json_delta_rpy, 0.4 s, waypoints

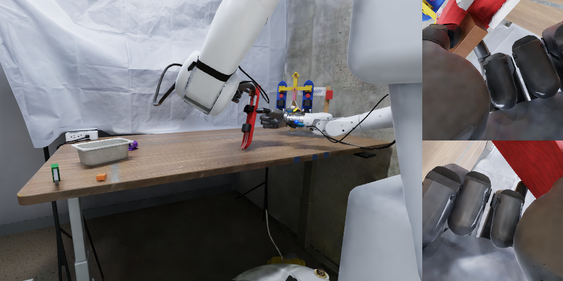R 502 -45 150, -7 99 -9, -97 -5 25, 50, tips -75 -136 221, -74 -198 222, -31 -144 124, -10 -148 122, 4 -150 111. L 528 -50 242, -5 -94 -32, 97 4 -24, 13, tips -47 149 222, -46 172 223, -23 143 133, -3 147 129, 11 154 117. Camera -321 512 228, 90 -39 -20, -40 -92 0

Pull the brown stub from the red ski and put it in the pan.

{"right": {"position": {"x": -0.2, "y": 0.2, "z": 0.7}, "rotation": {"roll": 0.0, "pitch": -0.1, "yaw": 0.1}, "grip": 0.04, "index": {"index_x": 0.1, "index_y": 0.1, "index_z": 0.0}}, "left": {"position": {"x": 0.8, "y": 7.9, "z": 3.6}, "grip": 0.00, "middle": {"middle_x": 0.0, "middle_y": 0.0, "middle_z": -0.1}}}
